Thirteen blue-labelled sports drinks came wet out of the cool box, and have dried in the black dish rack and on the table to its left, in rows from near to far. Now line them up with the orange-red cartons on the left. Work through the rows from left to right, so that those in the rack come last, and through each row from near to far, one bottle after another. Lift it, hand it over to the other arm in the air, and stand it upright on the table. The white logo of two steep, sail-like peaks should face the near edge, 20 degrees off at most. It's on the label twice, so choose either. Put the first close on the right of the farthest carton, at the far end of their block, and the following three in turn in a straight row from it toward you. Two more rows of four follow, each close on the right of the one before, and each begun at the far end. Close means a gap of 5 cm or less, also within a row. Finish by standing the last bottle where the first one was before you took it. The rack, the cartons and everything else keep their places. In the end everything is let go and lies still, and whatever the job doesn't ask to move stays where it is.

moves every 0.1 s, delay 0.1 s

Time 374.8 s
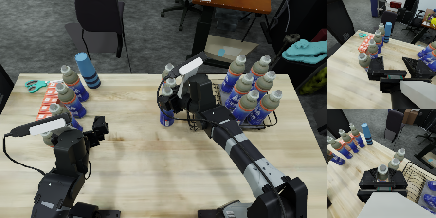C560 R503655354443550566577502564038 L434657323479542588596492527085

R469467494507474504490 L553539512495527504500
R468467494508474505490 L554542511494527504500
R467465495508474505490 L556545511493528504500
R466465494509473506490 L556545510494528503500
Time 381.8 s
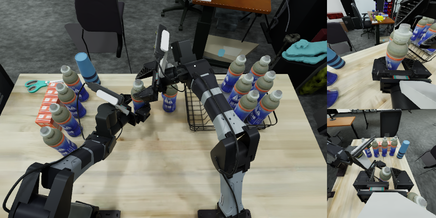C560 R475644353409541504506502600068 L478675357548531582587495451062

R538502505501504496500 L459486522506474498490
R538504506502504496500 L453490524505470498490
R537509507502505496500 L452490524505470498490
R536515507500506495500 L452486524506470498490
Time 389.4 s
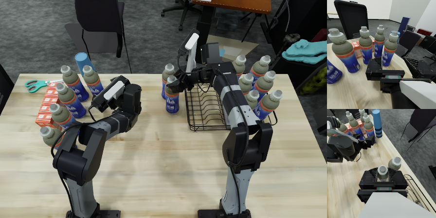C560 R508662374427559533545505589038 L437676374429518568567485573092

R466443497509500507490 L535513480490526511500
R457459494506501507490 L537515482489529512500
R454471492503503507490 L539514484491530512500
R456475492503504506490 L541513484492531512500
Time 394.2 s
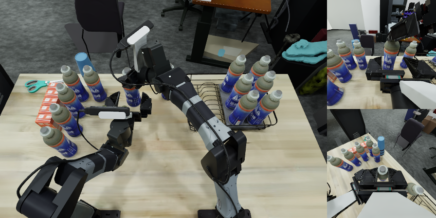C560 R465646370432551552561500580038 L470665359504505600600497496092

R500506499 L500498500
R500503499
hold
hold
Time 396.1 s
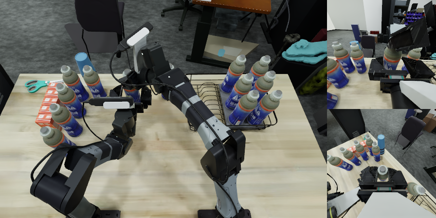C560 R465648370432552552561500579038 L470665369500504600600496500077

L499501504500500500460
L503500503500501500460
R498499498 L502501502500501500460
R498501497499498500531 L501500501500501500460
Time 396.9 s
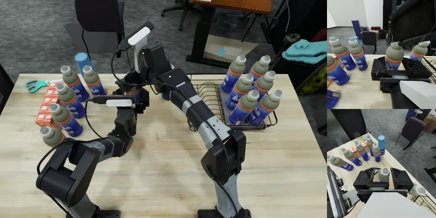C560 R465647369431551551560501580067 L468672371498511599600499502065

R536502480498504497500 L462483500507488498490
R544512488497509497500 L458488498506486498490
R547521495497513496500 L456490496506485499490
R548532502495518496500 L456492493505485499490
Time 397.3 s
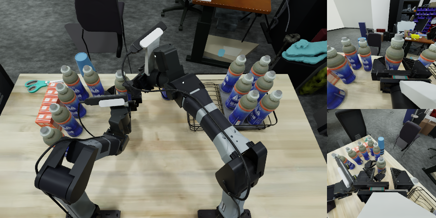C560 R474641363431547555562500578068 L458671373488507599599498512065

R549539508494522495500 L456492492505485500490
R551541513493525495500 L456491490506485500490
R553541515493527495500 L456490488506485500490
R554540516494528496500 L457491486505485501490
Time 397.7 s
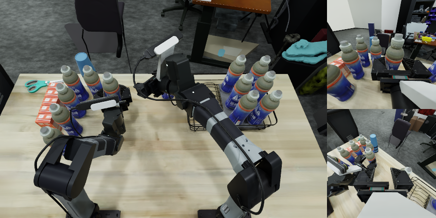C560 R486645364440547565574501568068 L445673372474506596596497526065

R555539515494529496500 L457491484505485501490
R555539514494529496500 L458492484505485501490
R554537513494528496500 L460493484504485502490
R544532510495522496500 L471493487504489502490
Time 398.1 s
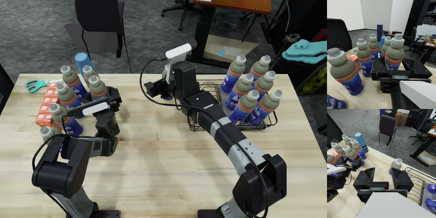C560 R498651368456548576587502549068 L432674369460504592592496540065

R539530511495519496500 L477494488503491502490
R534529512495517496500 L481495490503492501490
R532530512495516496500 L483495490503493501490
R529533511494515495500 L485494491504494501490
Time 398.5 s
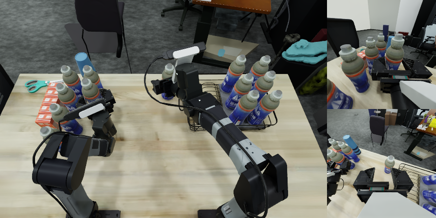C560 R505653372466547582593503537068 L424676367452504588588497548065

R523536511493512495500 L488494491503495501490
R519538512493510494500 L492495493503497501490
R516539513493508494500 L496495494503498501490
R514538514493507494500 L497496494503498501490
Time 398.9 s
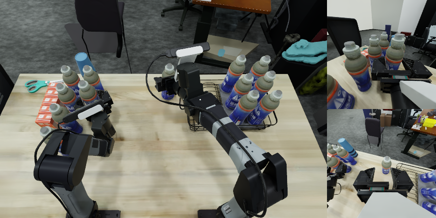C560 R508653374471546584595504531068 L421678366449503586586497551065

R513533514493507495500 L497495494502498501490
R512529514494507495500 L497495494503498500490
R512523513496507495500 L497492494503498500490
R512520510496506496500 L497491494503498500490
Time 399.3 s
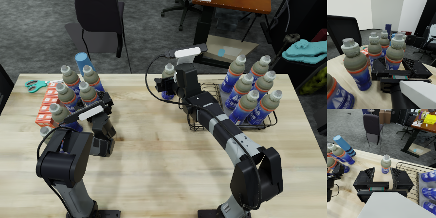C560 R508658376473549583595503530068 L421680366449504586586498551065

R512519509496506496500 L497489494504498500490
R512519509496506496500 L497488494504498500490
R512519509496506496500 L498489494504499500490
R512520508496506496500 L498488495504499500490
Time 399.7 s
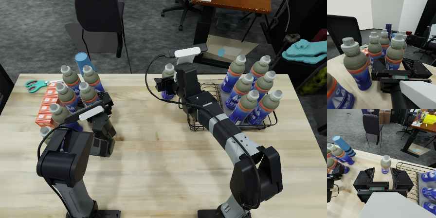C560 R508658377473549583596503529068 L421680366448504586586498552065

R511518506496505496500 L498489496503499500490
R507512503497503497500 L499489497
R504504501 L499489498
L499489498
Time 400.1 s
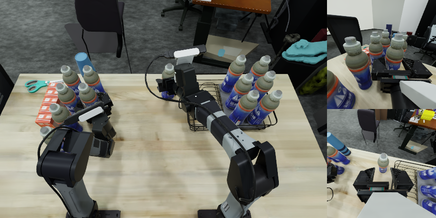C560 R511663379478552582597501525068 L421681365448504585585498552065

L500489499
L500491500
L500495500
hold
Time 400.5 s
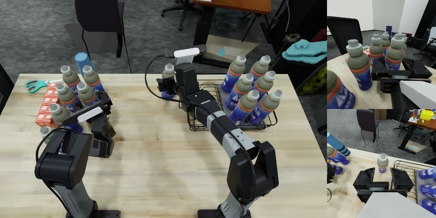C560 R511663379479552583597500524068 L420678365448502585585496552065

hold
hold
R497501514500496500500 L500504501
R495503528501493500500 L500508501499500500490
R492506535500493500500 L500512501498500499490
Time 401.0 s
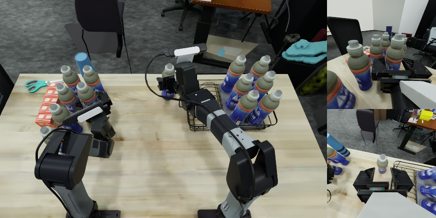C560 R512661382479552583597500524068 L420677365447501585585496553065

R487512532499492499500 L500517501496500499490
R484509524499493500500 L500519502496500499490
R485506518500494500500 L501520502496500499490
R489503510500496500500 L501520502496500499490
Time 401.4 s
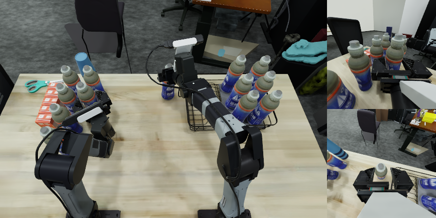C560 R510664393477552582596500527068 L420677364447501585585496553065

R492503504499497500500 L501520502496500499490
R494504501499497500495 L501521502495500499528
R494504500499497500495 L501522501495500499528
R494505500499497500492 L501518501496500499523
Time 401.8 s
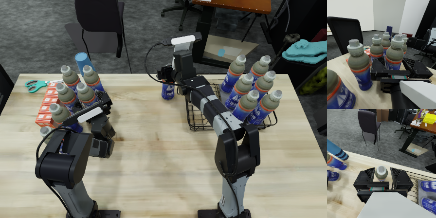C560 R509663395476552582596500528065 L420677364447501585585495553080

R494505500499497500495 L501521501494500499500
R495505500499497500460 L507521493493505500500
R496503500500498500460 L513519486493509500500
R498501500500499500461 L521517475492515500500
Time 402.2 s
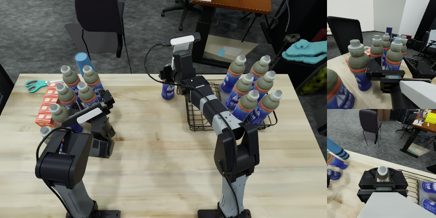C560 R508664395474552581595500530039 L420677363448501585585494552091

R499501500500500500463 L528510471493519500500
R499491499500497500463 L536507472494522500500
R499480497500494500463 L542510475493524500500
R500469495501492501490 L548514480491525500500
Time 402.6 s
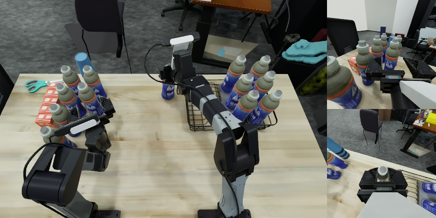C560 R508664394473553580595500532038 L425674354460501592591495540091

R500459494503491502490 L553515483491526501500
R497450493506489502490 L555514488492526501500
R494442492508488503490 L555516490491525501500
R489437488510487503490 L556518491490524501500
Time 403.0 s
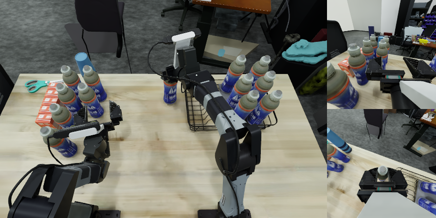C560 R509664391468561573592501539038 L438671350481501598598495519091

R485431486512486504490 L555516491491524501500
R482432481513486505490 L554516491491524501500
R480434476513486505490 L554516491491523502500
R479435471514487506490 L555513491492523502500
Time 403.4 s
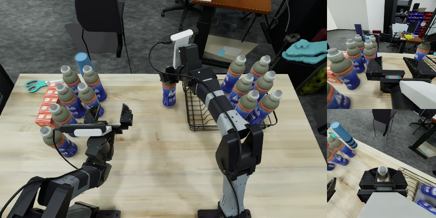C560 R506663387460563567587502550038 L452670348502505600600496498091

R485435474514490506490 L541512494494517501500
R484437469513490506490 L541507495495517501500
R479440466513489505490 L545506495494519502500
R475446461512488505490 L552504494494522502500
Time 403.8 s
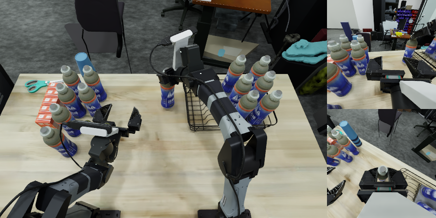C560 R504661383455562564583503556038 L463670346518508598598497482091

R472448460512487506490 L554502497495524502500
R473449461512487506490 L553505499495524502500
R480448469512490506490 L543510499495519502500
R483448472512491506490 L538518502493518504500
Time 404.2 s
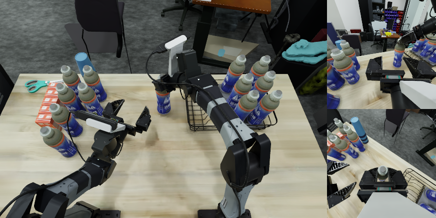C560 R498661374448562559577503564038 L475665347536507593593496464091

R485448474512492506490 L534523505493517504500
R486450474512492506490 L532520508494516504500
R485450475511492506490 L528520506494514504500
R486450477511493506490 L522518505495512504500
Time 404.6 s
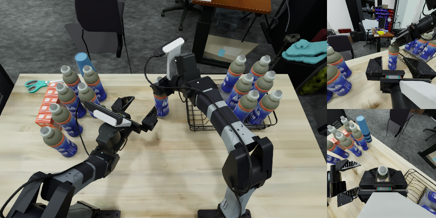C560 R496660370446562557574503567038 L484666349549509587587496451091

R487450479511494506490 L517518505495510504500
R489451478511494506490 L514521506494509504500
R490452478511494507490 L513522507494508504500
R490452479511494507490 L512522507494507504500
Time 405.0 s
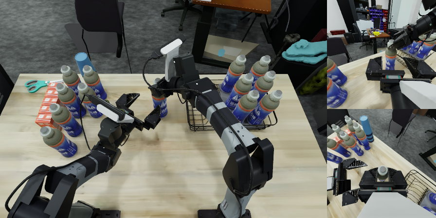C560 R494660368444561555572503569038 L488665351556508583583497444091

R489452480511494507490 L512523506493507504500
R489451482511495506490 L509522504494505504500
R490451483511495506490 L507522502494504504500
R491451484511496506490 L505523501494503504500
